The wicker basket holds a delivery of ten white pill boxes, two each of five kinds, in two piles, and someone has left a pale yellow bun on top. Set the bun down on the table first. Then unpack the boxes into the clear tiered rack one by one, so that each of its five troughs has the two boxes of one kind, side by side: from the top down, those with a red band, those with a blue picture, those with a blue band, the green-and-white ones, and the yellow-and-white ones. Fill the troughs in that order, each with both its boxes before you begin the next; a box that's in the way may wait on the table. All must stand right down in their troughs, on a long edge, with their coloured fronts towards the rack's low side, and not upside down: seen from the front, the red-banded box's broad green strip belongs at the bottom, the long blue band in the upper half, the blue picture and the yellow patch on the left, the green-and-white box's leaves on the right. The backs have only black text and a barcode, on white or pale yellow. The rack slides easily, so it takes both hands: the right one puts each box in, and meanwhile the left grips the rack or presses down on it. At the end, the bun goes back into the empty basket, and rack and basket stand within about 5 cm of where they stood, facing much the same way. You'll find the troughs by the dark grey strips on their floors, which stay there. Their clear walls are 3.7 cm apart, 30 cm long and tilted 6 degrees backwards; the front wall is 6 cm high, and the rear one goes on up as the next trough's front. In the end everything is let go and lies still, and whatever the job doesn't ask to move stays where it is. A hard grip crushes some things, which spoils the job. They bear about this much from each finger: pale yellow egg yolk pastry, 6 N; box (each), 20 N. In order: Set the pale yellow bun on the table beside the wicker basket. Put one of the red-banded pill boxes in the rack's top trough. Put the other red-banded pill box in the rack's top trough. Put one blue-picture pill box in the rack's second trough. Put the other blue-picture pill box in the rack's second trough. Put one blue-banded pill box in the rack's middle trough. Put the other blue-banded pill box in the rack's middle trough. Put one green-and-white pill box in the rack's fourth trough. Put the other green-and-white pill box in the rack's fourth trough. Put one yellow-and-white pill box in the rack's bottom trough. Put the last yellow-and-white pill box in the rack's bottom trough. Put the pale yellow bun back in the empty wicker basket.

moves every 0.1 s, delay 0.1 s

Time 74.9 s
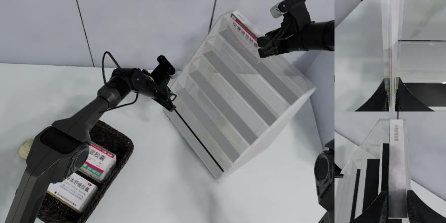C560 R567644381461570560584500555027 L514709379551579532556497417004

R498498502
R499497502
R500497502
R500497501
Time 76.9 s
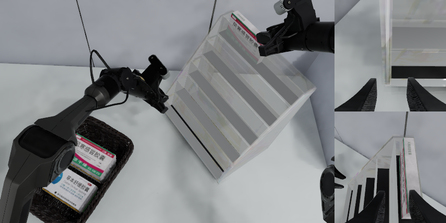C560 R563633372459564565584499554027 L506701373550580533559497419032

R503494467504500496513 L486492489498488499500
R507494464505499495513 L487494488498486499500
R510495462506499495508 L488495486497485499500
R512492460507499495500 L490494484497485499500
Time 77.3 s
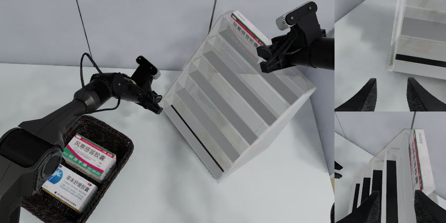C560 R563630361462563568584493554039 L500698369545580539571494430032

R513491459507500496500 L490493484497485499500
R511492461506500496500 L490493484498485499500
R509493465506500497500 L488492482497482499540
R508494469505499497500 L486492480497480499540
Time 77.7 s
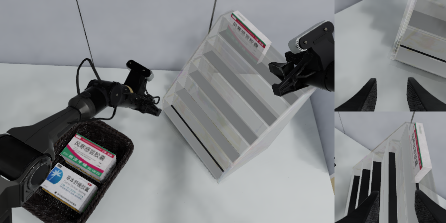C560 R568627347465559573583484553039 L495695363538581545585490448056

R505497481503499499500 L484491478496478499540
R502499490 L482490478496477498534
R500502495 L482491478496476498521
R499503496 L482492477495476498508
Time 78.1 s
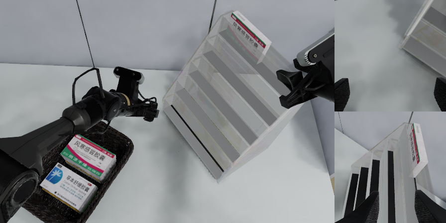C560 R569626345466558574583482552039 L489691356527582550595486473098

R499503496 L481496476495476499500
R499502496 L479499475494476500500
R499501497 L478502475494476500500
R499501498 L478503475494476500500
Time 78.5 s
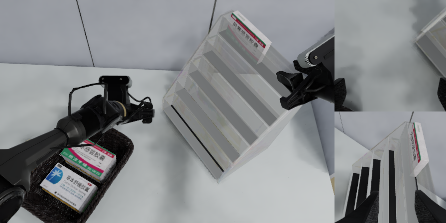C560 R569626344465558574583483553039 L483689350516584552598483497099

L478503475494476500500
L478503475494476500500
L478502475495476501500
L477502474495475501500
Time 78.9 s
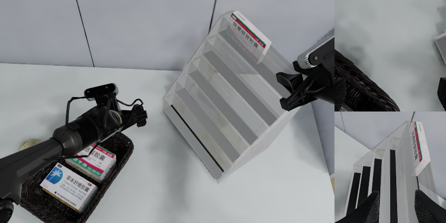C560 R569626344465558574583483553039 L476689341503587549594481528099

L477502474495475501500
L476502474494475501500
L477500475494476501500
L476498475494476501500
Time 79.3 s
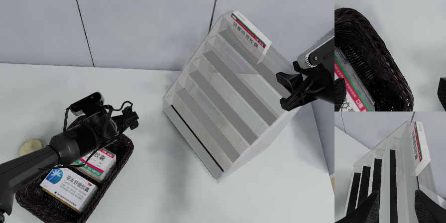C560 R569626344465558574583483553039 L470689335493589545584481551099

L477497473494476501500
L478498474494477500500
L484500479495483501500
L486500482496486501500
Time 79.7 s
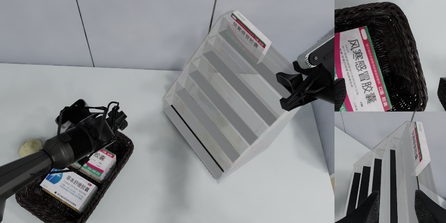C560 R569626344465558574583483553039 L464687328484591538568482571099

L488500484496488502500
L488500485496489502500
L490500486496490502500
L491500488496492501500
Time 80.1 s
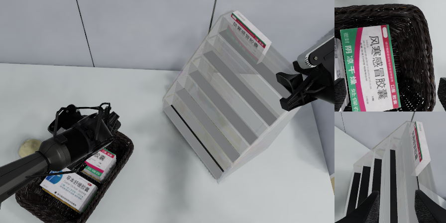C560 R569626344465558574583483553039 L461687324480592534559483579099

L491500488496493502500
L491500489497493502500
L490500489497492502500
L491501490497494502500
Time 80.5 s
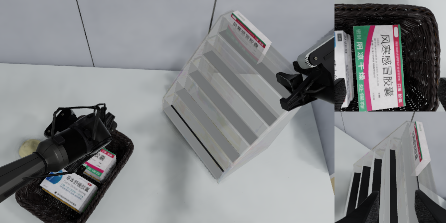C560 R569626344465558574583483553039 L459686322479593531552484584099

L493502493497496502500
L494502495497498502500
L495502496498499503500
L495502496498499503500
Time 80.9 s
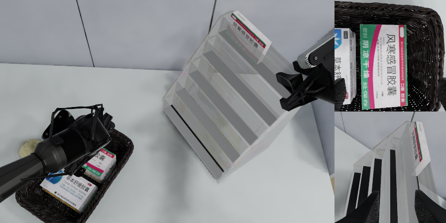C560 R569626344465558574583483553039 L459686321479593530550484585099

L495502496498499503500
L495502497498500502500
L497502498
L498501499
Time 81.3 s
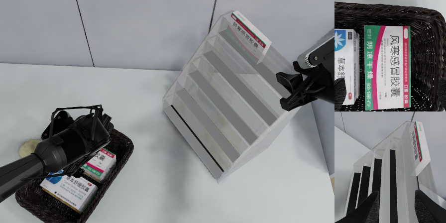C560 R569626344465558574583483553039 L458686320477593529549486586099

hold
hold
hold
hold
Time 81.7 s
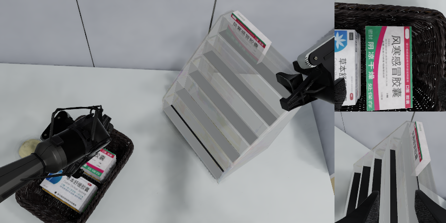C560 R569626344465558574583483553039 L458686320477593528550487586099

L495508504497500500495
L490517507495500499495
L486528511492500498492
L484535514491500497493
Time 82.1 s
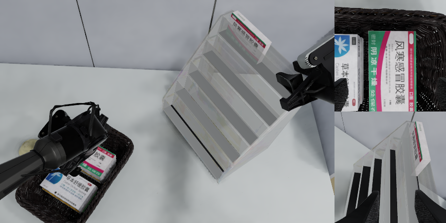C560 R569626344465558574583483553039 L453691322476595521549493587091

L487533515492501497500
L490530512494501497500
L493528510496501498500
L496523507
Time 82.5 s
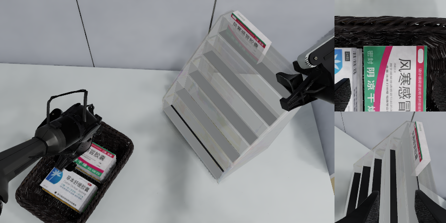C560 R569626344465558574583483553039 L449701325478596514549498587088

L499519505
L501511504
L502506503
L502503503501500499495
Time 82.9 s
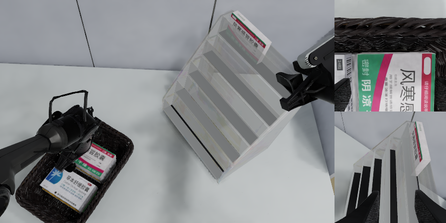C560 R569626344465558574583483553039 L448704325478597514549499587088

L502502503501500499495
L502502503501500499492
L502502503501500499492
L501501502501500499492
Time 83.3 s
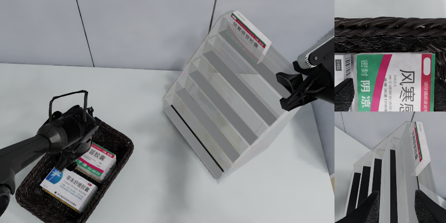C560 R569626344465558574583483553039 L449704326479597514549498587077

L501501501501500500492
L500500500500500500494
hold
hold
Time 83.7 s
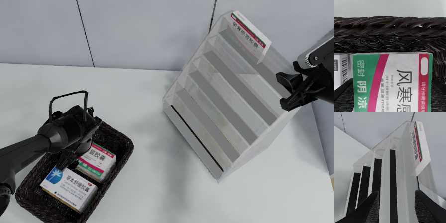C560 R569626344465558574583483553039 L449705326479597515549498587074

hold
R495503497499501503500 L501493500500500500506
R490505495497502506500 L502486499
R483509491494503511500 L503472500501501499500
R478510490493504514500 L504459501
R480508491494504513500 L505459502502502498500
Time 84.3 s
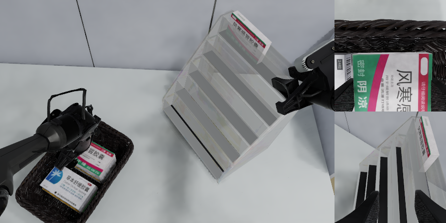C560 R565630340462560570585493552039 L449699326479597515549497587074

R478508491493505515500 L516464503504506495500
R476509490492505516500 L528468504506510492500
R480507492494504514500 L528475504505509493500
R479508492494504514500 L533476505507511491500
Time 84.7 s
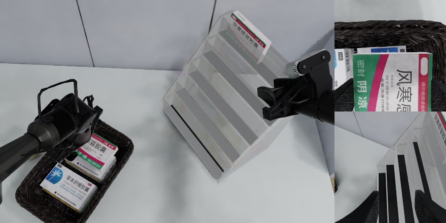C560 R557634336455560566587513548039 L455689328486597521556490582074

R478508491493505515500 L537476507508513490500
R480507492494505514500 L535478506508512490500
R479508492493505515500 L539475509509513489500
R477509491493505516500 L541474509509513488500
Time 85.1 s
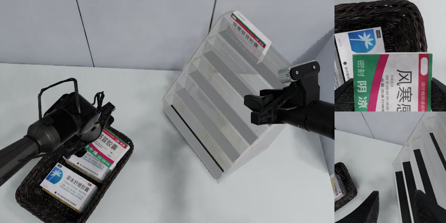C560 R551637333450559564586527543039 L463685329496596527563481575074

R480507492493504514500 L537476508509512489500
R479507491493505514500 L539475508509513489500
R477508491492505515500 L541473508510514488500
R480507492494504514500 L537474508509513489500
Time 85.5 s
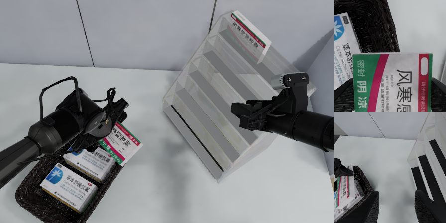C560 R544641329444556561582544536039 L474680332509594534570470565074

R480508492493505515500 L539473508510513488500
R478509491493505515500 L542471508510514488500
R480507492493504513500 L538474507509512489500
R479508491493505514500 L540473507509513488500
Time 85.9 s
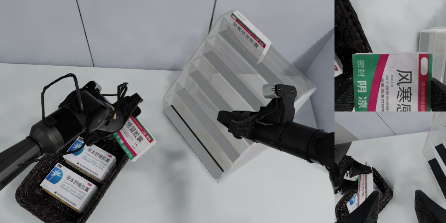C560 R537644325438553558576559527039 L485674335524589539574457552074

R478509490493505515500 L541474507510514488500
R481508492493505513500 L537476506509512489500
R483507496495504511500 L536477506508512490500
R485505500496503508500 L532479505507510491500
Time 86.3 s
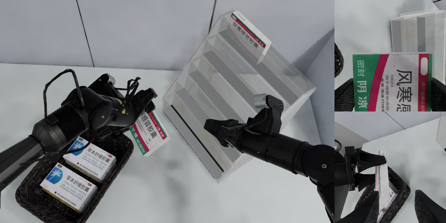C560 R530648321433549556568571519039 L495669337538583542575446539074

R486505501497503507500 L530480505507510491500
R488505502497503506500 L526481504507508492500
R490506502497502504500 L523483503506507493500
R494505503498502503500 L516486502505505495500
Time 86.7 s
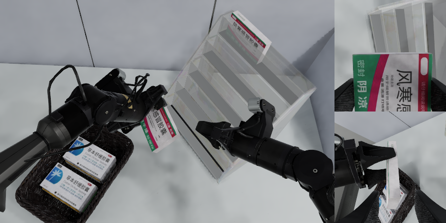C560 R526648321431545557563576516039 L502665338547578542574439530074

R495506504 L515487502504504496500
R495507506 L514487502504504496500
R494507507 L515486502504504495500
R494507507 L515486502504504495500
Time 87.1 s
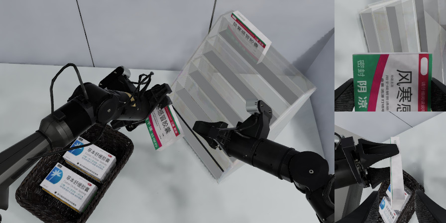C560 R525649321431544557561578514039 L504664339549576542574438527074

R494507506 L515486502504504495500
R495507506 L514487502504504495500
R496506505 L511488501504503496500
R498505504 L509489501503502497500
